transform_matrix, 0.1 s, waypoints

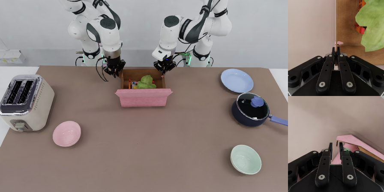R 320 -189 88, 0 -1 -100, -54 84 -1, 18. L 303 96 91, 0 0 -100, 2 -100 0, 6. Camera 1052 -32 900, -58 1 -81, 0 100 2
right matrix: -0.841 -0.541 -0.001 0.320 -0.541 0.841 -0.011 -0.189 0.007 -0.009 -1.000 0.088; gripper: 0.018
left matrix: 1.000 0.024 0.002 0.303 0.024 -1.000 0.001 0.096 0.002 -0.001 -1.000 0.091; gripper: 0.006

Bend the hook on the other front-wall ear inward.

right matrix: -0.879 -0.476 0.014 0.320 -0.476 0.879 -0.035 -0.184 0.005 -0.038 -0.999 0.113
left matrix: 1.000 0.016 0.000 0.303 0.016 -1.000 0.002 0.097 0.000 -0.002 -1.000 0.091; gripper: 0.000
